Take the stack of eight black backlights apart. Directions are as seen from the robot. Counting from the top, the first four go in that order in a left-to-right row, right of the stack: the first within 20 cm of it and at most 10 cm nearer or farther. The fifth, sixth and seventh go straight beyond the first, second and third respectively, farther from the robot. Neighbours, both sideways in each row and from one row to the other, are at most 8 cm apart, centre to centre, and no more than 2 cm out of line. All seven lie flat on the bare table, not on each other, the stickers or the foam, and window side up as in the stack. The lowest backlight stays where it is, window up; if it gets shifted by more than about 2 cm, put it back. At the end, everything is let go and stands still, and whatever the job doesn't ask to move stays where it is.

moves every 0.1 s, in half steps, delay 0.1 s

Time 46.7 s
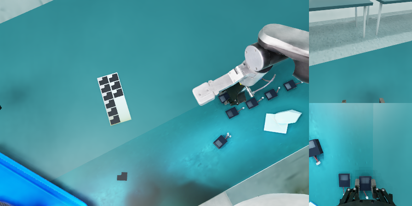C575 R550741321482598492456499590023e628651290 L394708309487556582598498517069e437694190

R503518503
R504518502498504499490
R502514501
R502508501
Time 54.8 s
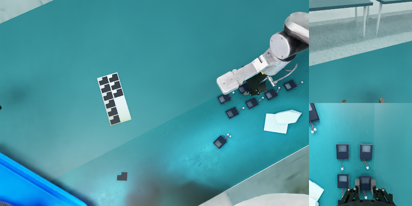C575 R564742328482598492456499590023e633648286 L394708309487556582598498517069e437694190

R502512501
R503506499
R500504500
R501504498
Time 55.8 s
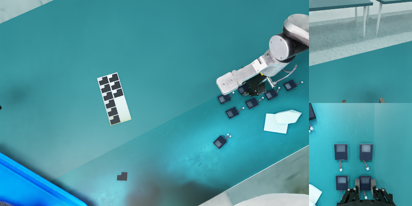C575 R565744328481598492456499590025e632648286 L394708309487556582598498517069e437694190

R501484498500500500511
R499470497500498500500
R485466476500494500500
R471470452502490501500
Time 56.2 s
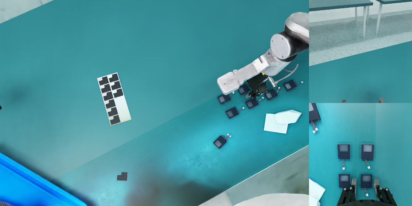C575 R564741327482598491455500590037e633647286 L394708309487556582598498517069e437694190

R477478459502490501500
R479488458500492500500
R474494447500492500500
R476498452500492500500
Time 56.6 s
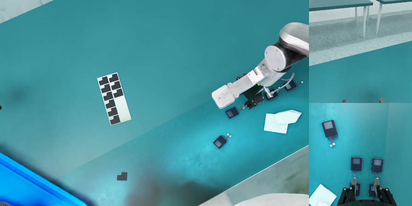C575 R559737318482598491450499587037e634646285 L394708309487556582598498517069e437694190

R478500451500492500500
R471500441500490500500
R477500448500490500500
R476502452500490500500
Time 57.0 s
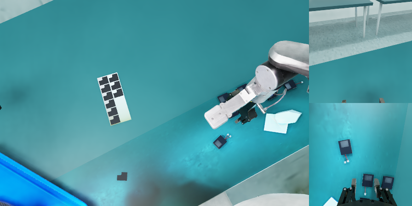C575 R554737307483598490445499584037e634647285 L394708309487556582598498517069e437694190

R475504449500492500500
R475502449500492500500
R485500469
R486502476499494502500
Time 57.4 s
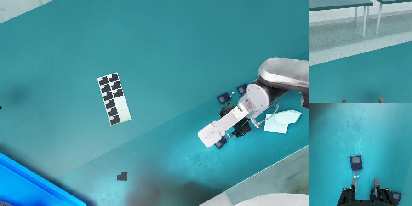C575 R550738298484598489442500581037e633648286 L394708309487556582598498517069e437694190

R486506476
R487506475500496500500
R490504478
R491502481500496500500
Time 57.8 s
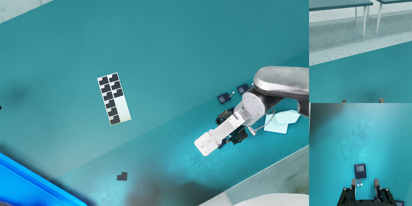C575 R547739294484598489440499580037e632649287 L394708309487556582598498517069e437694190

R494502484
R493502486
R493502486500496500500
R493502486
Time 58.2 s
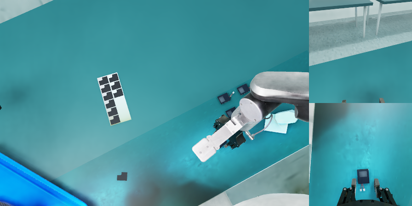C575 R546740291484598488439500579037e631650287 L394708309487556582598498517069e437694190

R496500489
R498498495
hold
hold
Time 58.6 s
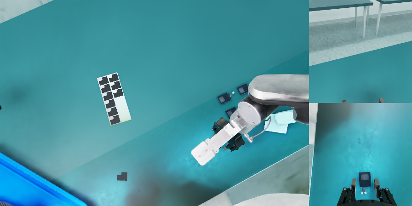C575 R546740290484598488438500578037e631651288 L394708309487556582598498517069e437694190

R498506499502494501500
R498512499502490501500
R501514498500490500500
R502514501498490499500
R500508500
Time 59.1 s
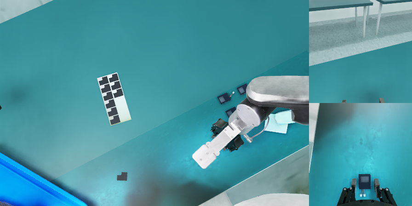C575 R545742290485598487433499574037e630651288 L394708309487556582598498517069e437694190

hold
hold
hold
hold
R501500503502500501478
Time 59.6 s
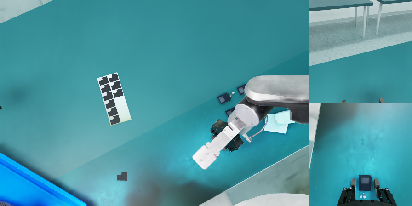C575 R545743290485598487432500573037e629652289 L394708309487556582598498517069e437694190

R502500501500500500478
R501500498500500500485
R500500500500500500492
R500480500500500500492
